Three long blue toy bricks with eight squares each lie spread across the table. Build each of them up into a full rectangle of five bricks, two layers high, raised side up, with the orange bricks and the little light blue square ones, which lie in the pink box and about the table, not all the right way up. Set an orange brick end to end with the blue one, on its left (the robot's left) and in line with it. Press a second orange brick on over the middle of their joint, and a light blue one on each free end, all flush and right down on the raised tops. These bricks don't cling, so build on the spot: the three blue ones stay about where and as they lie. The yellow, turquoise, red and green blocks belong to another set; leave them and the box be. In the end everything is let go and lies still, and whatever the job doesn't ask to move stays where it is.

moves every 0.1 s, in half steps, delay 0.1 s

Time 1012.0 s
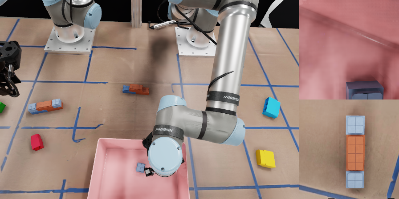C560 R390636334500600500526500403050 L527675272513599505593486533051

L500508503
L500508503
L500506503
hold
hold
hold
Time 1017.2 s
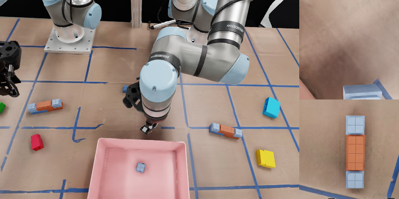C560 R390636334500600500526500403050 L516648307507599509558489581032

L480558694501440501490
L487558692503442500490
L491560699503442500490
L497558693503444500490
L501550670503452500490
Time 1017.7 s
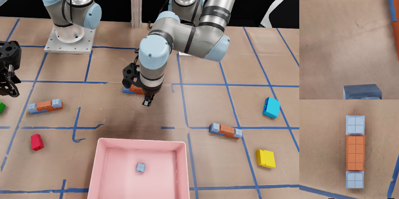C560 R390636334500600500526500403050 L512658341503599511525489596032

L502540630503464500490
L503526586503476500490
L503516551501486499490
L503510527500494500490
L501506514
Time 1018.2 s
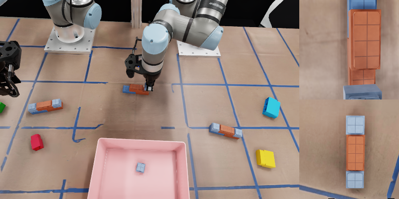C560 R390636334500600500526500403050 L512663359501599512507488599032

L502504507
L500504506
L500504503
hold
hold
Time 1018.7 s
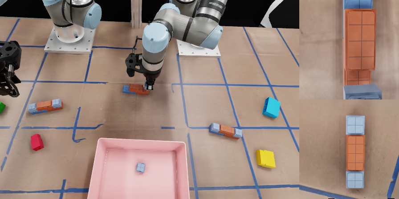C560 R390636334500600500526500403050 L512664360501599512506488599032

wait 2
L497506503
L493510507
L491514510
L491514510
L493516507
L495518506
L497518503
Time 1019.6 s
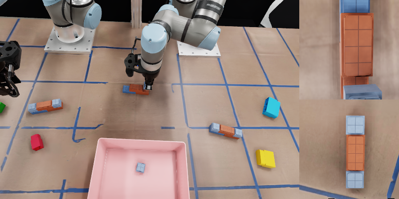C560 R390636334500600500526500403050 L511665361501599512507488599032

L497516503
L499514501
L496514502
L496514502
L496514502
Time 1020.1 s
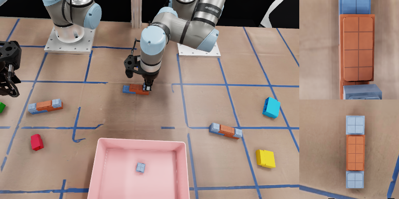C560 R390636334500600500526500403050 L510668362501599512507488599032

L497510500
L497510500
L499510499
L500510500
L500510500
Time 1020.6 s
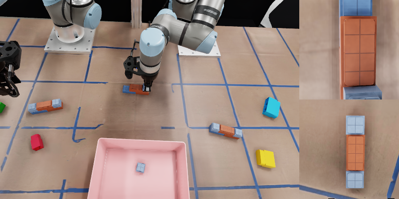C560 R390636334500600500526500403049 L510669362501599512507488599032

L500508500
L500508500
L500508500
L500508500
L500510500
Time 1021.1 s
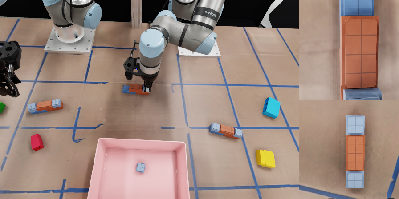C560 R390636334500600500526500403049 L510670362501599512507488599032

L500508500
L499508499
L499508499
L499506499
L499506499
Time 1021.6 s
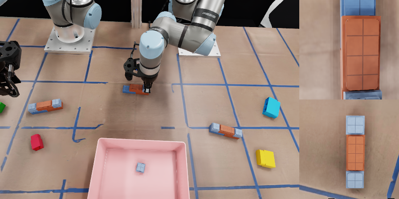C560 R390636334500600500526500403049 L510672361501599512507488599032

L500504500
hold
hold
hold
L500500500501500499518
L500500500500500500518
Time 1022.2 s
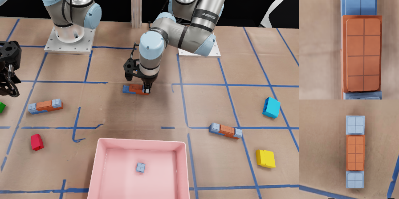C560 R390636334500600500526500403049 L510672361501599512507488599032

L500498500500500500518
L500498497500500500518
L500486497500500500516
L500474497
L501462499
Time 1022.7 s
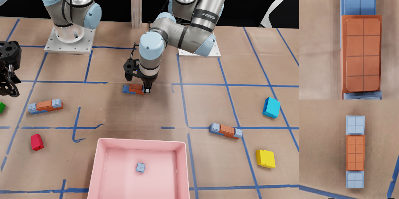C560 R390636334500600500526500403049 L510672362501599512507487599050

L501454499
L500450500
L500450500
L500460500
L500472500
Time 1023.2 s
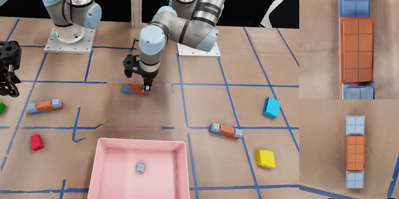C560 R390636334500600500526500403049 L510666362501599513507487599050

L499484499
L500490497
L500494497
hold
hold
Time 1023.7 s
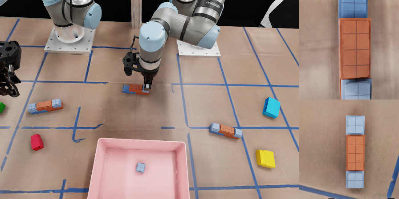C560 R390636334500600500526500403049 L510663361501599513507487599050

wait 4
L500502497
L498498487500504500500
L494494473499512501500
L489488452499520501500
L485484433499530504500
L481478413499538504500
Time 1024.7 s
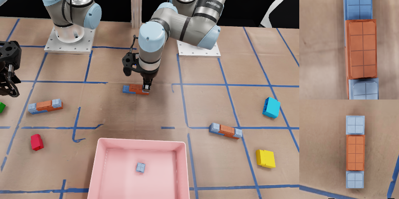C560 R390636334500600500526500403049 L509662358501599512511488599050

L478472395497548506500
L477468378497554506500
L475464363496562507500
L475462351496568507500
L477460343496572507500
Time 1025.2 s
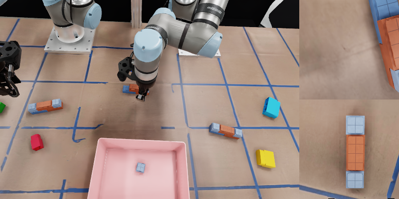C560 R390636334500600500526500403049 L506658342500600510535491593050

L477460337496576507500
L481460333495580506500
L482460331495584506500
L486462332495584506500
L491462333495586506500
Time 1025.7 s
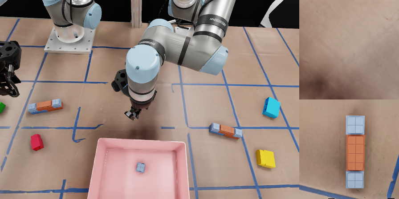C560 R390636334500600500526500403049 L502651317500600507569495572050

L494464339496586504500
L497466344495584503500
L500470353495582503500
L503472361495580503500
L505476371496576502500
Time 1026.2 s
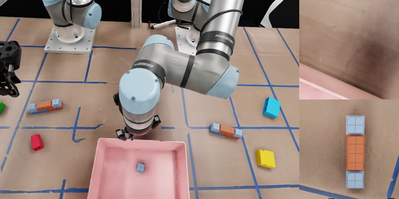C560 R390636334500600500526500403049 L501646293500600504594499535050

L508478383496572502500
L508482395497566500500
L510484407497560500500
L511488421497552500500
L509492436497544500500
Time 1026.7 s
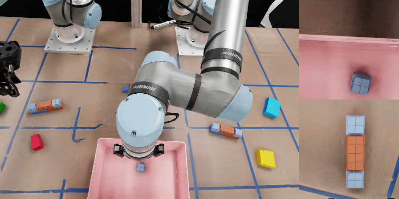C560 R390636334500600500526500403049 L502642276500600502600500499050

L508494449497534500500
L505498464499524499500
L504500477500516500500
L502502489500510500500
L501502496
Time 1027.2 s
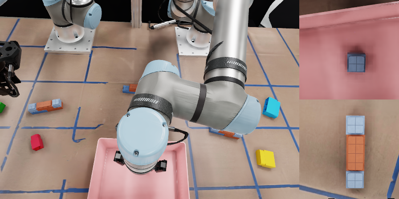C560 R390636334500600500526500403049 L503640268500600500598500482050

hold
hold
hold
hold
hold
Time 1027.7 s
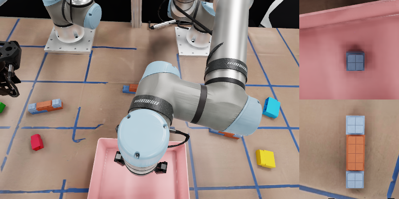C560 R390636334500600500526500403049 L503641268500600500598500480050

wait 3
L500532497
L498602496
L497670497
L497688500
L499652501
L499602504
L500558503
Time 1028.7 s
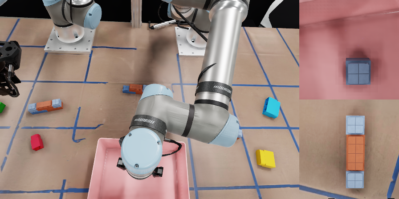C560 R390636334500600500526500403049 L503661267500600500598500480050

L500528503
L499514501
L499506501
hold
hold
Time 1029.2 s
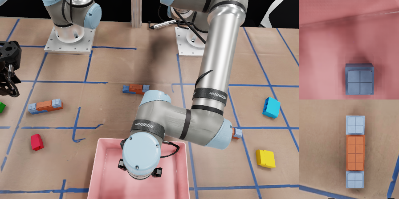C560 R390636334500600500526500403049 L503666268500600500598500480050

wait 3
L502504507
L504508514
L505512518
L504512517
L502514513500498500500
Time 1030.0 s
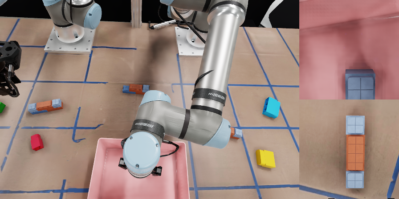C560 R390636334500600500526500403049 L503668269500600501598500480050

L500516508
L500516506
L500516503
L501516501
L501518501
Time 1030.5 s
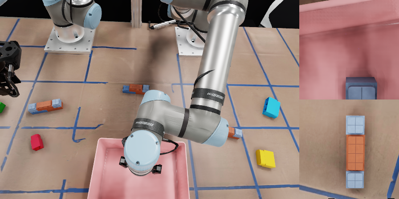C560 R390636334500600500526500403049 L504670271500600501598500481050

L501518501
L500516500
L500514500
L501512499
L500512500
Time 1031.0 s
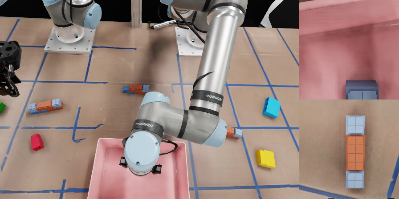C560 R390636334500600500526500403049 L504672271500600501598500481050

L500510500
L500510500
L500510500
L500510500
L500510500
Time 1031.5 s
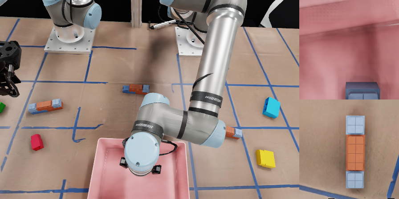C560 R390636334500600500526500403049 L503674271500600501598500481050

L501510499
L501510499
L501510499
L501508501
L501508501
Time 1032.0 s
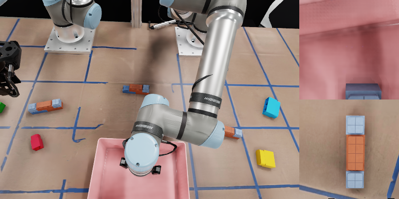C560 R390636334500600500526500403049 L503675271500600501598500481050

L501508501
L501506499
L501504499
hold
hold
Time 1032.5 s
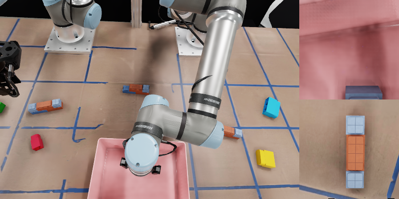C560 R390636334500600500526500403049 L504676271500600501598500481050

hold
hold
L501498499500500500460
L501498499500500500460
L501498499500500500460
hold
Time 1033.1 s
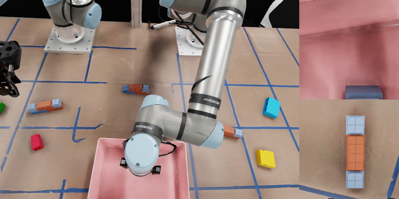C560 R390636334500600500526500403049 L503676271500600501598500481044

L501488501500500500462
L501476501500500500469
L500464500500500500469
L500454500499500499469
L499458499
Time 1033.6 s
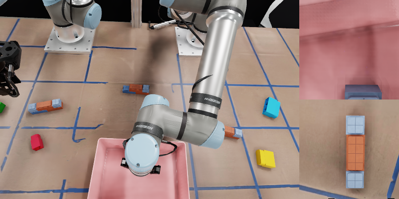C560 R390636334500600500526500403049 L504675271500600501598500481031

L499470499
L497480500
L497486500
L497490500
L497492500
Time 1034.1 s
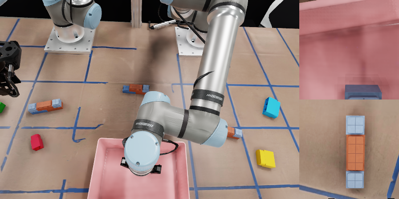C560 R390636334500600500526500403049 L504672271501600501598500481031

L497492500
L497494500
hold
hold
hold
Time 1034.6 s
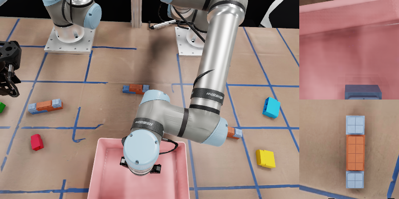C560 R390636334500600500526500403049 L504670271501600500598499481031

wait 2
L498484509501506501490
L492438527501522501490
L483382555501542501490
L478334582500560500490
L476316596500568500490
L480338589500562500490
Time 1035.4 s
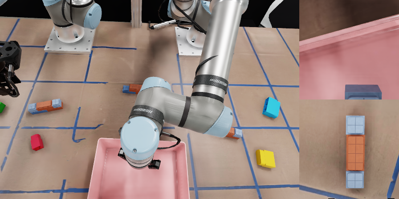C560 R390636334500600500526500403049 L502658276500600500595500467031

L488384567500546500490
L494430543500528500490
L497464524500516500490
L499484513500508500490
L499494507
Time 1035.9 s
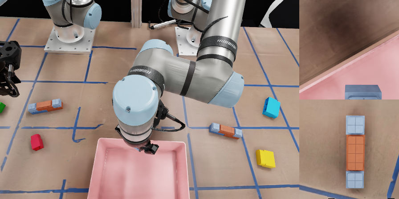C560 R390636334500600500526500403049 L500641285500600500585500447031

L499500504
hold
hold
L494506510500504500490
L477514538500516500490
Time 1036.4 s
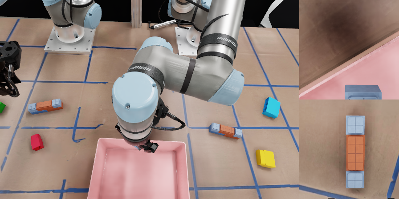C560 R390636334500600500526500403049 L500641285500600500584500446031

L451526582500536500490
L424542636500560500490
L406558690500582500490
L399572739500600500490
L422560699500580500490
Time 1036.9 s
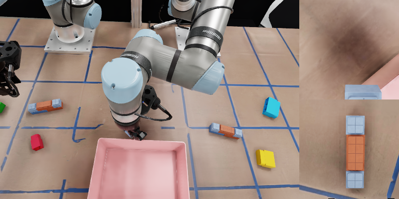C560 R390636334500600500526500403049 L492645300500600500570500429031

L432566723500588500490
L446568741500592500490
L461554693500574500490
L472558708500578500490
L483556705500576500490
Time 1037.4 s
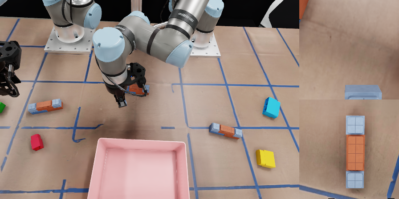C560 R390636334500600500526500403049 L481655334500600500531500405031

L493554697500572500490
L498544662500558500490
L502530612500540500490
L502518566500524500490
L500510533499512501490
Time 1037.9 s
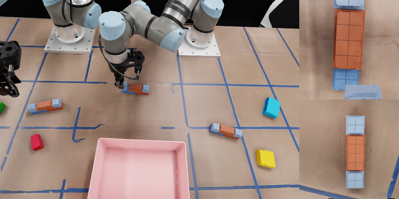C560 R390636334500600500526500403049 L480662359501600500499500400031

L501504514
L499502504
hold
hold
hold
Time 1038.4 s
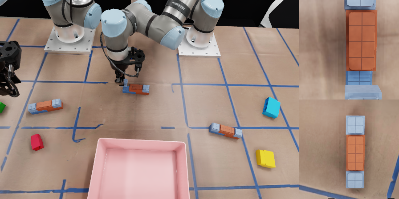C560 R390636334500600500526500403049 L480663363500600500494500400031

hold
L506506500
L510512501
L513518501
L513518501
L510520501
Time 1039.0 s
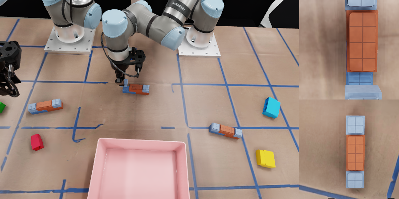C560 R390636334500600500526500403049 L481664363500600500494500400031

L508522500
L506522500
L506520500
L506518500
L506518500
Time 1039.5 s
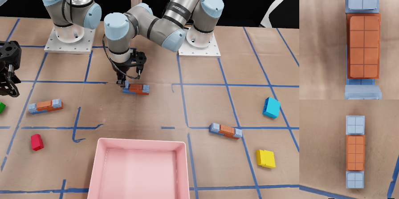C560 R390636334500600500526500403049 L481666363500600500494500400031

L506516500
L506516500
L506514500
L506512500
L504512498
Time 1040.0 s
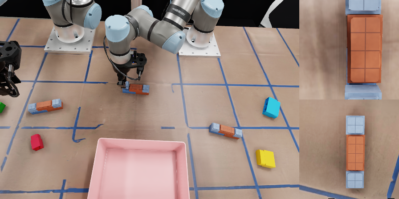C560 R390636334500600500526500403049 L482668363500600500494500400031

L504512498
L504512498
L503512500
L503512500
L503512500
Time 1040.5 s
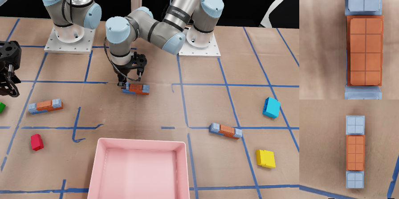C560 R390636334500600500526500403049 L482669363500600500494500400031

L501512499
L501512499
L501510499
L501510499
L501510499
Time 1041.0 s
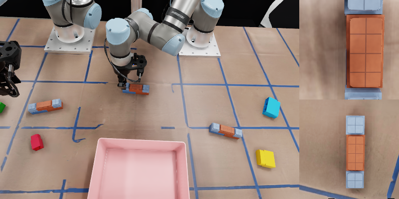C560 R390636334500600500526500403049 L482671363500600500494500400031

L501510499
L503508500
L503508500
L503508500
L504506501
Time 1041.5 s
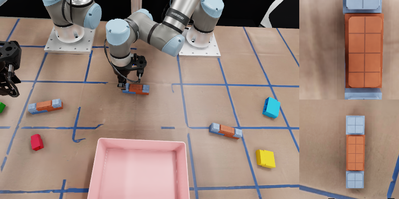C560 R390636334500600500526500403049 L482671363499600499494499400031

L504506501
L504506501
L504506501
L504506501
L504506501
L504506501
L504506501
L504506501
L504506501
L504494501
L503482500
L504482501
L501482499
L500486497
L500492497
L500494497
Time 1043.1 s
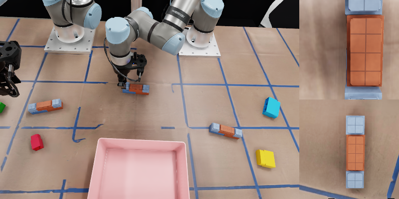C560 R390636334500600500526500403049 L482670363500600500494500400031

L501496499
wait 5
L501504499
L501506501
L501508501
L503510503
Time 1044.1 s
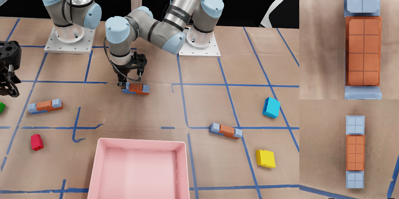C560 R390636334500600500526500403049 L482669363500600500494500400031

L504510504
L503512503
L502512504
L500512503
L500514503
